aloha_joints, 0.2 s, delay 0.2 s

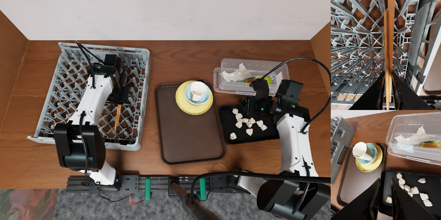R joints -20 76 56 -44 -29 -22, 314 -282 176, 53 32 -78, 21 -95 -24, 21. L joints -5 102 80 -66 -1 1, 338 231 133, 6 3 -100, -8 -100 -4, 13. Camera 10 45 900, 35 -1 -94, -1 -100 1
[-0.085, 1.773, 1.403, -1.151, -0.023, 0.021, 0.14, -0.349, 1.325, 0.983, -0.770, -0.505, -0.376, 0.23]

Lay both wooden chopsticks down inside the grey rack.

[-0.071, 1.756, 1.377, -1.098, 0.020, 0.033, 0.00, -0.349, 1.325, 0.983, -0.770, -0.505, -0.376, 0.23]
